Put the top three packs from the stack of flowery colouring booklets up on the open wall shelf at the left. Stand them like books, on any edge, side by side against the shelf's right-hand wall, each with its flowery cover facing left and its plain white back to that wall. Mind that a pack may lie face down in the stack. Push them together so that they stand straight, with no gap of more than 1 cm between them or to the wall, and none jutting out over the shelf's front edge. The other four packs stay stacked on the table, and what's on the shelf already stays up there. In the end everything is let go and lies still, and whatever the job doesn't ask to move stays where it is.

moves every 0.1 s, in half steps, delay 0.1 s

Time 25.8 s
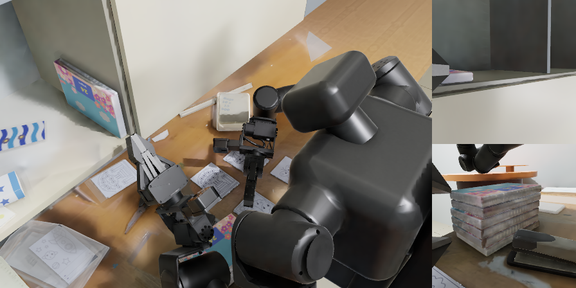C545 R522719407482534408506594533052e599674477 L459629384448435556568508573000e522693283

L479456508470516500500
L481462504473518500500
L482472499473518500514
L484480495473520500506
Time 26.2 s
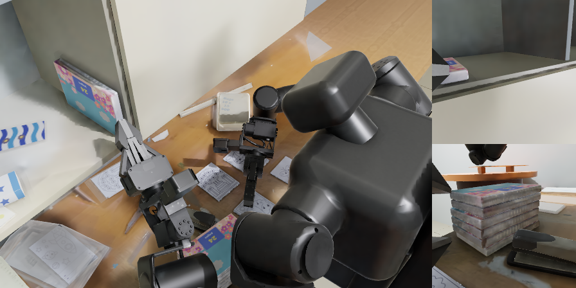C545 R522719407482534408506594533052e599674477 L455623386456450575578520559002e514684274

L489492488476522501507
L490500483477522499500
L491516477479522498506
L496524474480524500505
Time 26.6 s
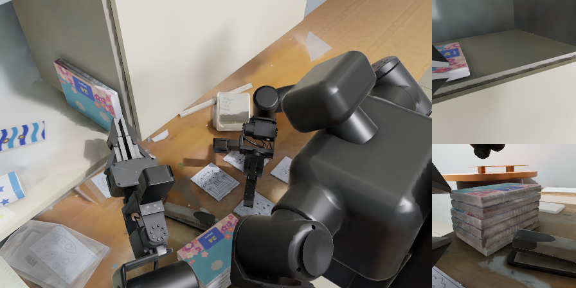C545 R522719407482534408506594533052e599674477 L456624385472465589588528538008e512677268

L500538470483526497510
L504544468485528496507
L510554466486528495511e521482485
L511560465486528495507
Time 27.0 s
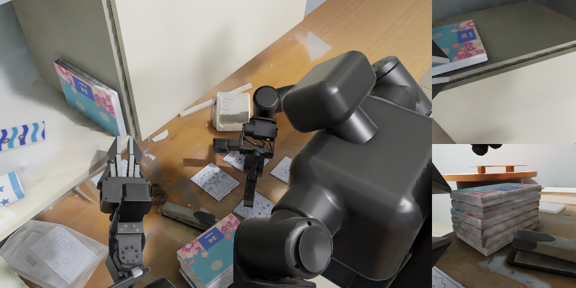C545 R522719407482534408506594533052e599674477 L459633379494477597595530513019e515673265

L503540478492514496505
L505538479495512496508
L521550475493522498508
L514554475493518498505
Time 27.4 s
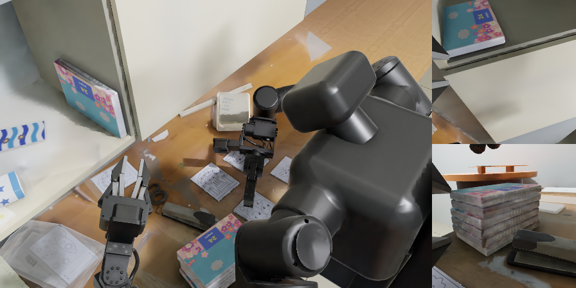C545 R522719407482534408506594533052e599674477 L463642375509483598596528496029e518671263

L515554479493516498509
L522560479492520496508
L519560479492518496506
L520560480492518496508e506510505
